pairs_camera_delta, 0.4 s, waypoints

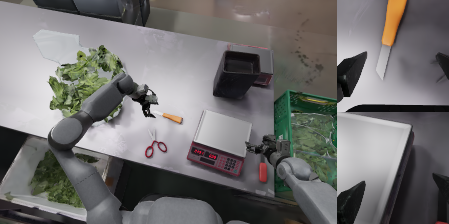R 444 155 939, -3 -19 98, 100 -4 2, 88. L -71 -6 1087, 50 44 75, -15 89 -42, 88. Camera 1076, 0 -44 -90

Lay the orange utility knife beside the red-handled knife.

R: position x=-112 y=-57 z=+28 rotation rx=-1.8 ry=-7.2 rz=-14.9 grip=+1 | L: position x=-119 y=-16 z=-57 rotation rx=-0.5 ry=-5.4 rz=-11.1 grip=+1
